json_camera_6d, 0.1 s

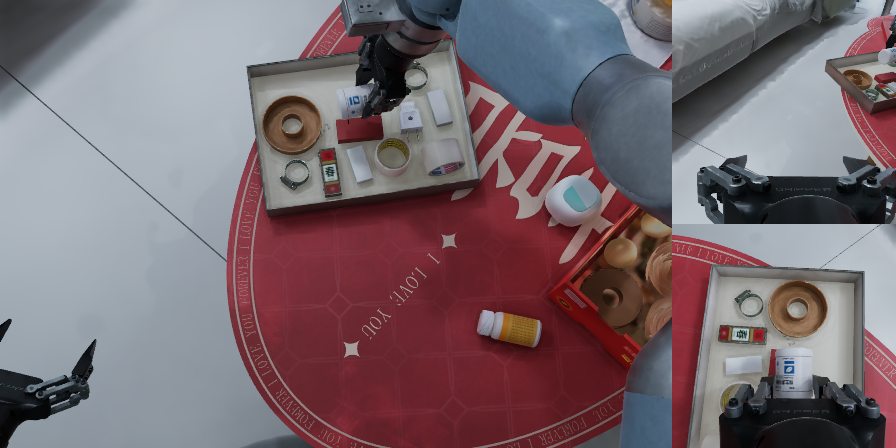R 35 -163 1108, -26 30 92, -21 -94 25, 40. L -329 122 972, 20 -60 77, 97 22 -9, 104. Camera 1101, 0 -25 -97
{"right": {"position": [0.035, -0.163, 1.108], "rotation": [-0.944, 0.127, -0.306, -0.209, -0.944, 0.254], "gripper": 0.040}, "left": {"position": [-0.329, 0.122, 0.972], "rotation": [0.113, -0.768, -0.630, 0.972, 0.216, -0.088], "gripper": 0.104}}

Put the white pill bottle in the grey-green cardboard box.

{"right": {"position": [0.040, -0.188, 1.118], "rotation": [-0.944, 0.129, -0.303, -0.209, -0.946, 0.248], "gripper": 0.000}, "left": {"position": [-0.329, 0.122, 0.972], "rotation": [0.113, -0.768, -0.630, 0.972, 0.216, -0.088], "gripper": 0.104}}
